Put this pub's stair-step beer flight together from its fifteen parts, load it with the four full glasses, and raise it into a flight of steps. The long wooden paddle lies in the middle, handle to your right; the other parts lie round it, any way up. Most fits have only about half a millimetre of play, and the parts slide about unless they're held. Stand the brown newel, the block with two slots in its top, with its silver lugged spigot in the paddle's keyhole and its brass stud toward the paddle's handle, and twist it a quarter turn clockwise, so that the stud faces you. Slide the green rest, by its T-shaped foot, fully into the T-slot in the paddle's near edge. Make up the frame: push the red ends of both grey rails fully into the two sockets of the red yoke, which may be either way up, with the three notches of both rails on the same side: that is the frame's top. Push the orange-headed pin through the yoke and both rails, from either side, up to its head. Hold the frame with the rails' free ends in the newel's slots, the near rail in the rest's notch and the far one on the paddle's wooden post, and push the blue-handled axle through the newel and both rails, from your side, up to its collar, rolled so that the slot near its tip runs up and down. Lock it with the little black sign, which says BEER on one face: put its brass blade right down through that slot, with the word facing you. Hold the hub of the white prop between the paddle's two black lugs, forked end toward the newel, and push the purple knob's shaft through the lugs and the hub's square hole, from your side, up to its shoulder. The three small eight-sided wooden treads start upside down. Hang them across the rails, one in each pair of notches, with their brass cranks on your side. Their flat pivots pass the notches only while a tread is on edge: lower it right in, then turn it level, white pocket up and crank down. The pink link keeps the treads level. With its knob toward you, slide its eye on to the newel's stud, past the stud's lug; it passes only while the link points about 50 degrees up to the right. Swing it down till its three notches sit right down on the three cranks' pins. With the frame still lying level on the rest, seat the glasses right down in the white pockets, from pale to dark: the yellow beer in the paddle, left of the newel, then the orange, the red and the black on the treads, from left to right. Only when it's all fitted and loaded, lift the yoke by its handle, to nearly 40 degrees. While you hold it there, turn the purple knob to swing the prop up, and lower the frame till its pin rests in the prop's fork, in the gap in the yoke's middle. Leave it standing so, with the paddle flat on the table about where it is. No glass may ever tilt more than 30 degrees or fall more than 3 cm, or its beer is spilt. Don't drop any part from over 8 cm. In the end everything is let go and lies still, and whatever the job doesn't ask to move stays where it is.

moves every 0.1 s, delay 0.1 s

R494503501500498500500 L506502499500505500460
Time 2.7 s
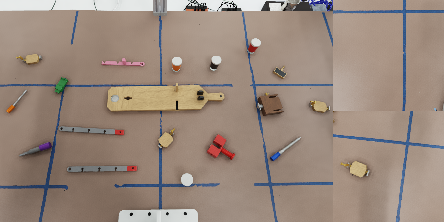C569 R688655320495600499599505513087 L282650299500600497600500500088

R488505502500495499500 L512505499500510500460
R472512504500488499500 L525510498500523501460
R458517507500481498500 L535514497500534502490
R440524510500471497500 L546518495499549502470
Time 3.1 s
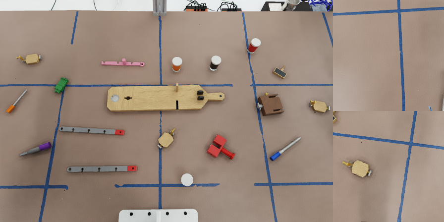C569 R685657321495600499599505516087 L285651299499600497600500492068

R426529512500463496500 L553521494499560502486
R416533514500456496500 L556522494499567502500
R410535514500451496500 L557522494499572502500
R408536514500449497500 L556522494499574502500
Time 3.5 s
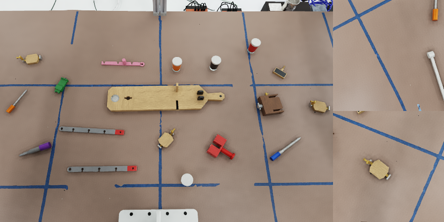C569 R669663323499600498590502543087 L296656298496600497586502449046

R406537514500447497500 L556521494499575502500
R406537514500447498500 L555521495499576502500
R405537514500447499500 L555521495499576501500
R405538514500447500500 L555521495499576501500
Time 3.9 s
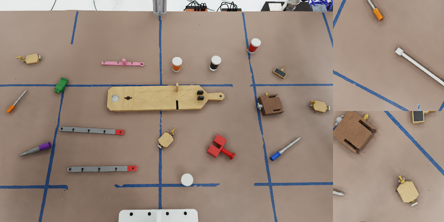C569 R647672327502600498564500577087 L309661297493600500540502408046

R405538514500447501500 L556521494499576501500
R405538514500449502500 L556521494499576501500
R405538514500451502500 L556521494499576500500
R412536513500457503500 L556521494500576500500
